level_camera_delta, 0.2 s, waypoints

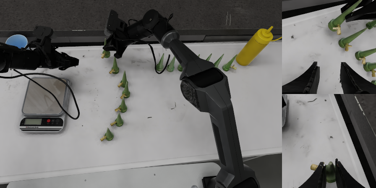R -71 621 502, -72 68 10, 11 -3 99, 13. L -183 606 418, 63 66 42, 77 -43 -48, 28. Camera 718, 8 89 44, 100 -9 0

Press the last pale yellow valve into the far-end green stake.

R503520497497497499487 L494499504501497501501
